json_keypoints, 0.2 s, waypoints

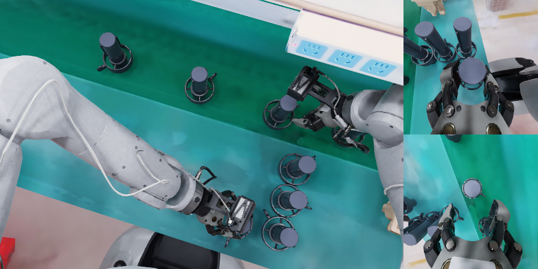R 526 -171 182, 16 47 -87, 95 -32 0, 81. L 218 -105 146, -13 -84 -53, -99 15 1, 49. Camera 231 -3 942, 20 6 -98, 30 -95 0
{"right": {"points": [506.9, -227.1, 286.1, 478.3, -154.5, 182.0, 573.6, -186.6, 182.1]}, "left": {"points": [233.4, -4.2, 209.3, 183.7, -99.7, 146.0, 251.9, -109.7, 145.1]}}

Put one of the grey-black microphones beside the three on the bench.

{"right": {"points": [506.8, -226.9, 286.2, 478.6, -154.3, 182.2, 573.2, -186.1, 182.2]}, "left": {"points": [236.6, -11.5, 208.1, 199.2, -108.8, 144.4, 243.6, -115.5, 144.4]}}
